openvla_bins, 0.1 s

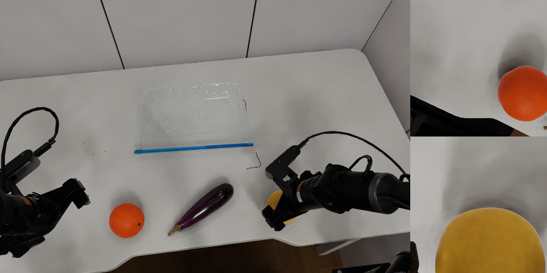R 183 155 718, -15 32 93, 76 -57 32, 99. L -275 154 582, 4 28 96, 76 -64 16, 99. Camera 751, 0 -49 -87

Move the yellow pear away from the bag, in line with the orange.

129 125 119 128 128 128 255 128 128 128 128 128 128 255
